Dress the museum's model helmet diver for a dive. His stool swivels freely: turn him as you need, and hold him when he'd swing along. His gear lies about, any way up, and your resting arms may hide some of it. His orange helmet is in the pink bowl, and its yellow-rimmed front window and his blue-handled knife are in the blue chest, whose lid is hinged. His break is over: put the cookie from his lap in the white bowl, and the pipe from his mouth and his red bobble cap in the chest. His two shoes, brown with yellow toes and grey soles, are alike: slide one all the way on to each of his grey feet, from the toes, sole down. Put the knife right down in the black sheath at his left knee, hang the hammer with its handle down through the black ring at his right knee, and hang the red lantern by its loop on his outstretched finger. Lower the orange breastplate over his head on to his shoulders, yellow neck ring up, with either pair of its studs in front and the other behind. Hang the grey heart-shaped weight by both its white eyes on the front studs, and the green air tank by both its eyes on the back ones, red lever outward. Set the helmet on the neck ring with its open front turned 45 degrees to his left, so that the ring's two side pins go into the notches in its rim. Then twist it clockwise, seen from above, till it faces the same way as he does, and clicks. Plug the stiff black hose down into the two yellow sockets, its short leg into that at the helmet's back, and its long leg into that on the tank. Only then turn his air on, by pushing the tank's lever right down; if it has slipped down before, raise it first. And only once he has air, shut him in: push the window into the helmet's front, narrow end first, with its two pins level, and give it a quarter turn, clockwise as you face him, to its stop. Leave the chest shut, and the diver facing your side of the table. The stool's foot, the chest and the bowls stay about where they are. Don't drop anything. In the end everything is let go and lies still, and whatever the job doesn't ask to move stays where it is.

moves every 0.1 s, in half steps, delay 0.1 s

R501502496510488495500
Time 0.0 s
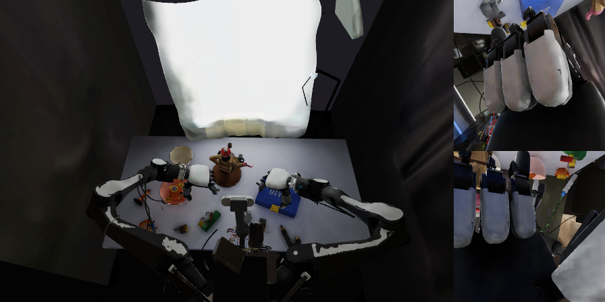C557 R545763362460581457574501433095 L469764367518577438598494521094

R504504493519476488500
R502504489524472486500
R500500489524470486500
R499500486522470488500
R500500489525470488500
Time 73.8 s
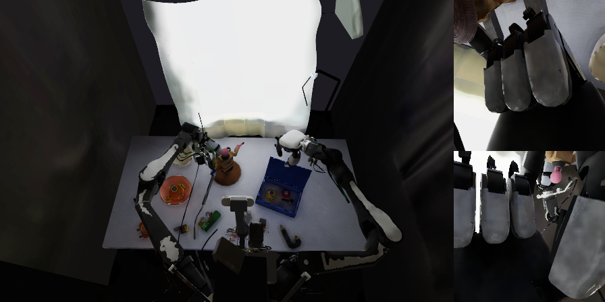C557 R557736394449582474544500410034 L487763419593537508464582544016

L502498491
L500498497
L497498500500500500487
L499498501500500500487
L500498500500500500493
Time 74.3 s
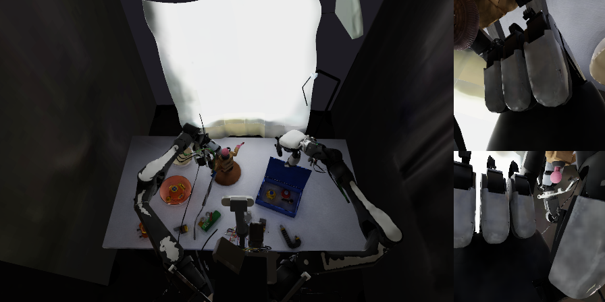C557 R557736394449582474544500410034 L488763418593537507464582544011

L500498500500500500494
L500498500500500500494
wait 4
L495488509
L488476516
L485478525
L487486523
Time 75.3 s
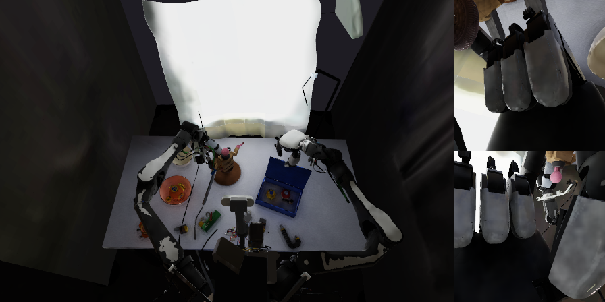C557 R557736394449582474544500410034 L486760420593537507464582544011

L488494519
L496496513
L498494511
L495494512
L495496512
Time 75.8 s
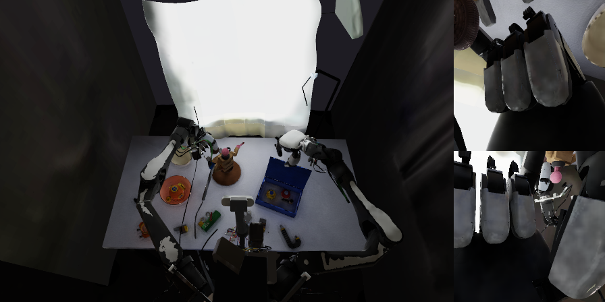C557 R557736394449582474544500410034 L482759424592537508463582544011

L498496511
L502498507
L504500501
L504500498
hold
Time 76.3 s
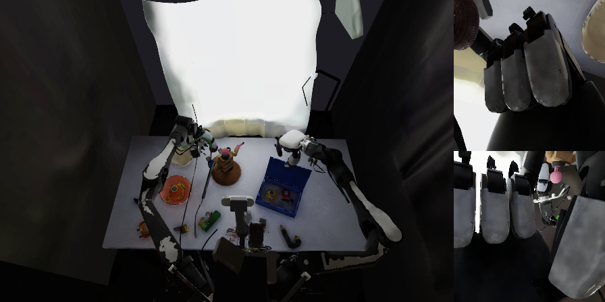C557 R557736394449582474544500410034 L481758426592537508463582544011

hold
L473504502505502513494
L442506504509502525494
L448504503507502522494
L436510501507502525494
L432516500508502532494
L452512499507502522494
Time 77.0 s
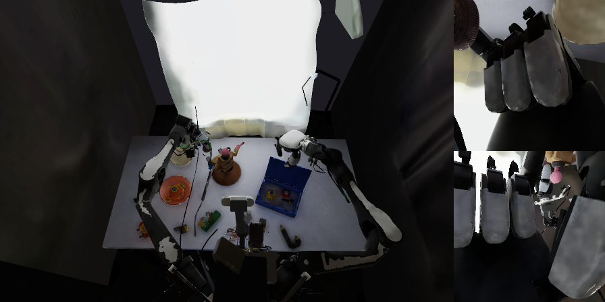C557 R557736394449582474544500410034 L471760426585553509450572549010

L453516495505502524494
L443524494505502530494
L432526491506506538494
L426524492507504539494
L426520494507504539494
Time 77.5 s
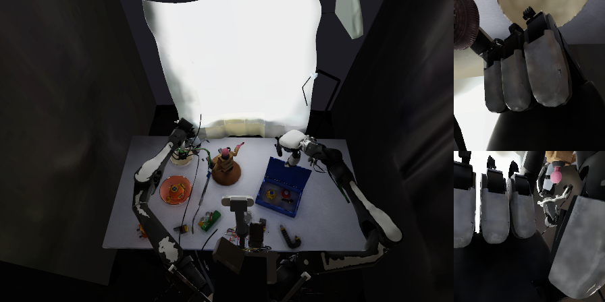C557 R557736394449582474544500410034 L458764426569571511436554554010

L428520493506504538494
L428518493506504538494
L429518492507504539494
L450536495505504527494
L474548495501504514494
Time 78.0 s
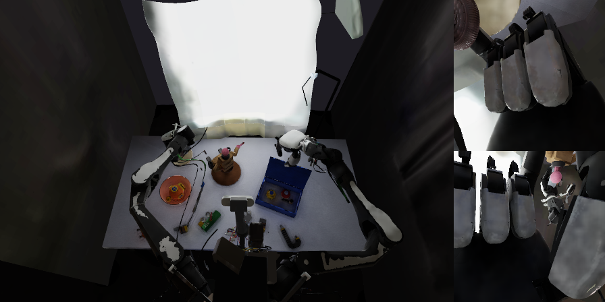C557 R557736394449582474544500410034 L440770425542589515423527559010

L490538496499502507494
L496532499
L504532501
L503534500
L501528499
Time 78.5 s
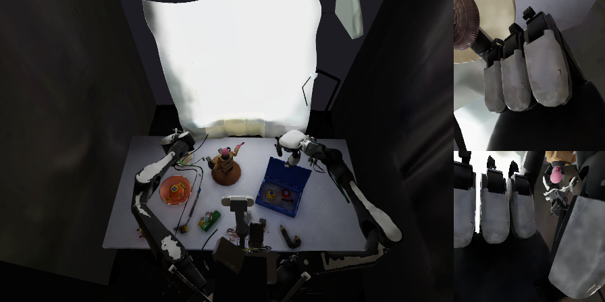C557 R557736394449582474544500410034 L438778424540590515423525559010

L501522499
L500520500
L500518500
L500518500
L501518499
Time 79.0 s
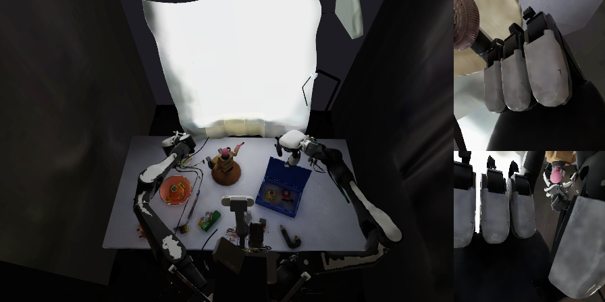C557 R557736394449582474544500410034 L438782424540591515423524559010

L501514499
L501510499
L500504500
hold
hold
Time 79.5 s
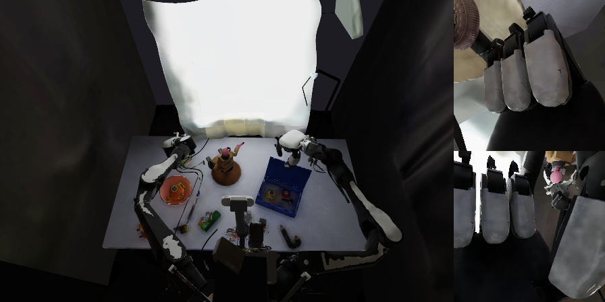C557 R557736394449582474544500410034 L438783424540591515423524559010

hold
L500502500500500500526
L501502499500500500526
L501502499500500500519
L500500500500500500512
L500500500500500500508
L500500500500500500506
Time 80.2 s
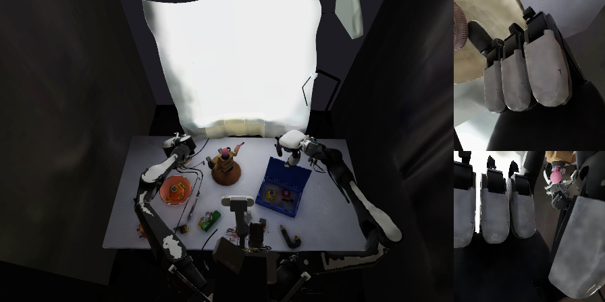C557 R557736394449582474544500410034 L438784424540591515423524559025

L500500500500500500505
L500500500500500500505
hold
L494488497
L488474495
L479450494
L464430492
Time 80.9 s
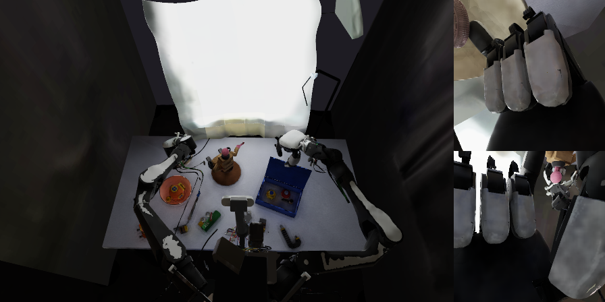C557 R557736394449582474544500410034 L439780423541590513424525560027

L467450494
L477478498
L490496499
hold
hold
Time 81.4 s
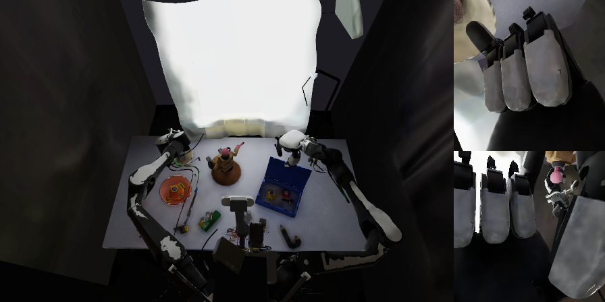C557 R557736394449582474544500410034 L433774423540591515422524558027

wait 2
L496490472501494501500
L492480444503488503500
L484474426502484504500
L477478451502488504500
L474480451503488506507
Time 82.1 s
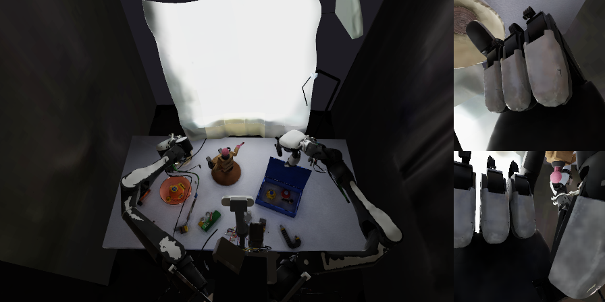C557 R557736394449582474544500410034 L435772413538590518419524554027

L479478440509486505507
L481478423506486505507
L481484447503492506506
L477488449503490506512
L478488439506488505511
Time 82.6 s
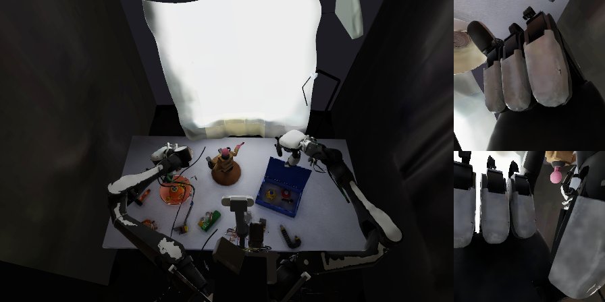C557 R557736394449582474544500410034 L432767401534590527414519547031

L476488420505486507509
L479490446503490506507
L478494447503492506512
L479496440506488505511
L476498420503486506509
